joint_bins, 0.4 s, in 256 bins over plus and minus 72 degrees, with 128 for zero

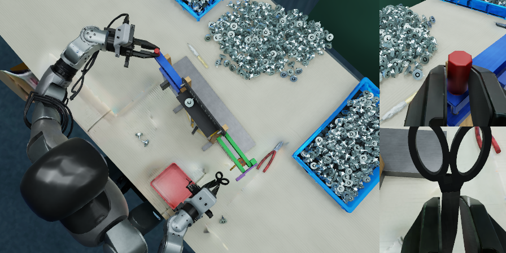R joints 18 -47 4 -47 53 20 -29, 239 -200 95, 90 0 -44, -2 -100 -4, 11. L joints -41 60 0 13 -45 24 -57, 369 181 203, 60 -77 -20, -79 -61 -1, 13. Camera 201 -133 1013, 11 12 -99, 72 -69 0

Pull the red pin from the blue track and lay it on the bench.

120 106 116 129 163 154 123 0 128 128 128 128 128 128 128 0
